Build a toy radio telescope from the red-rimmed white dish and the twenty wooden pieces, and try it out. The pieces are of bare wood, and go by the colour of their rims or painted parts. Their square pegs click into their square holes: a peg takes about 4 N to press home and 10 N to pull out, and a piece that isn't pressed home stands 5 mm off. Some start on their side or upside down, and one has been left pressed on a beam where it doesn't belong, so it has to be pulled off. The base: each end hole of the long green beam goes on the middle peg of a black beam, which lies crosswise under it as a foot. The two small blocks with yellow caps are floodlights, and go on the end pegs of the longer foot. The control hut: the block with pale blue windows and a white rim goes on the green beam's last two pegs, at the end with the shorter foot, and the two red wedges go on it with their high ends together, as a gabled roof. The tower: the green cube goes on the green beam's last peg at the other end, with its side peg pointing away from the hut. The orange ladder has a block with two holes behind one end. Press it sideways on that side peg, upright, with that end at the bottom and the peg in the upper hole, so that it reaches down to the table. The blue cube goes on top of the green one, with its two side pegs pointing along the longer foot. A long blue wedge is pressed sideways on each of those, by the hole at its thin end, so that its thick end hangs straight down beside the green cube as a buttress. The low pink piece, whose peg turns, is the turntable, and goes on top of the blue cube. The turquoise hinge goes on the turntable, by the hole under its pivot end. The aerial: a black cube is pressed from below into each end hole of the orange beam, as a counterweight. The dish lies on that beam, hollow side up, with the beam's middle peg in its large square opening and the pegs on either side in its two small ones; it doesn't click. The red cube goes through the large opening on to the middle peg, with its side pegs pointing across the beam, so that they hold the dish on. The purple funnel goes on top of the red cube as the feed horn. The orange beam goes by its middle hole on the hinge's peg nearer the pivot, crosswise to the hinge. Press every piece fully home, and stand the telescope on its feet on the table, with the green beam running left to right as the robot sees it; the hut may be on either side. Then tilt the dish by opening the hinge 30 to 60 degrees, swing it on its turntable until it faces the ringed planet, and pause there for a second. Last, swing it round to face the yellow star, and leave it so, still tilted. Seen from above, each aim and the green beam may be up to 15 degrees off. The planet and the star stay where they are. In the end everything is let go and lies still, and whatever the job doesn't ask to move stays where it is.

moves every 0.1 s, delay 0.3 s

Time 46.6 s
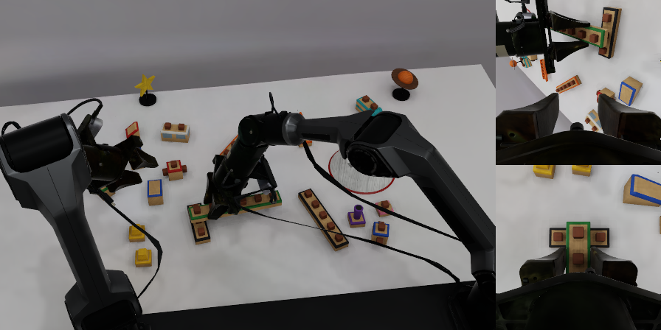C547 R477750456458590489475500597031 L449718454561565546435574483043

R502508500
R502507500
R502508500
R502507500
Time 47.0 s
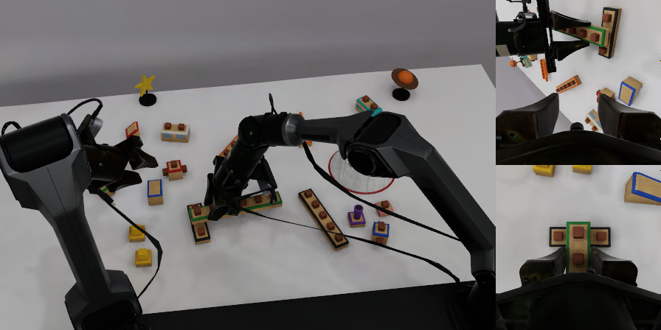C547 R477750456458590489475500597031 L449718454561565546435574483043

R502506501
R502504501
R502504500
R502504500
R502503499
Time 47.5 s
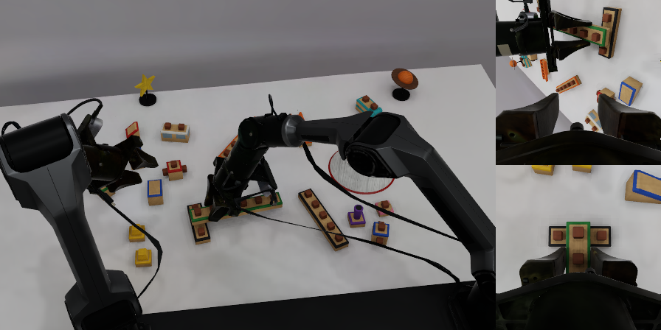C547 R477751456458590489475500597031 L449718454561565546435574483043

hold
hold
hold
hold
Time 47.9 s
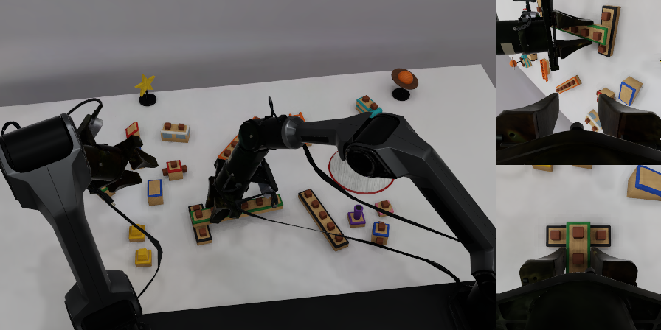C547 R478752456459590489475501597031 L449718454561565546435574483043

R499501500
R499503501
R505517498499500497490
R510530494497499494490
R513536492496499493490
R517543490495497491490
R521550488495495489490
R521549487495499489490
R520547485495503490490
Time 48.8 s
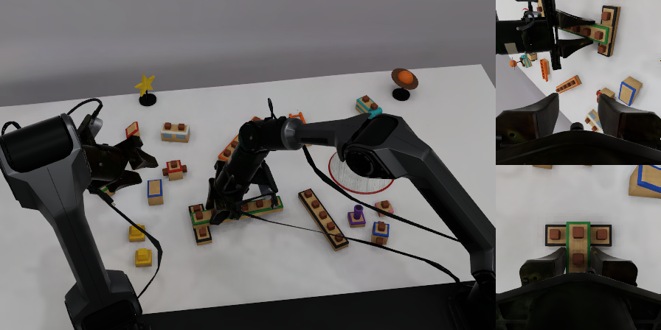C547 R478754456459591488475501597031 L449718454561565546435574483043

R513532490497502494490
R505515498499501498490
R501504500500501500490
R497494501501501501490
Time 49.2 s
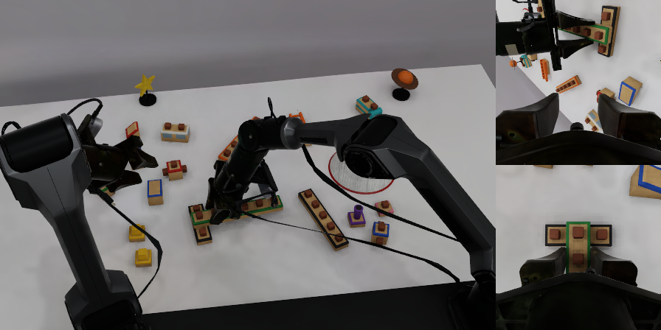C547 R478754456459591488474501597031 L449718454561565546435574483043

R498496501
R499498500
R499498500
R499498500
R499498500
R499498501
R499498501
R499498500
R499498500
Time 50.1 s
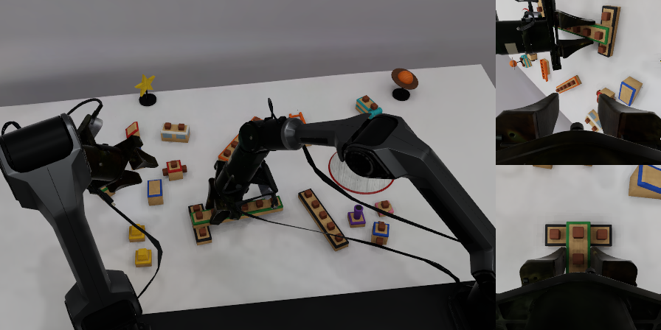C547 R478754456459590488474501597031 L449718454561565546435574483043

R499498500
R499498500
R499498500
hold
